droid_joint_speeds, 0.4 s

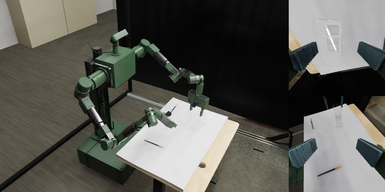R joints 150 -73 -105 -83 71 105 -28, 618 -164 202, 18 69 -70, 93 -34 -11, 86. L joints -154 -101 138 -57 -41 109 57, 697 115 130, -1 1 -100, -96 29 1, 86. Torso joints 562. Base. Head 0 50. Camera 1130 -1347 1280, -42 71 -56, 86 51 0

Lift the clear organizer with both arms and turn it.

[-0.03, -0.07, 0.08, 0.03, -0.06, 0.02, -0.10, 0.01, -0.03, -0.02, 0.00, 0.09, 0.00, -0.04, 0.04, 0.00, 0.000, 0.000, 0.000, 0.000, 0.00, 0.00]
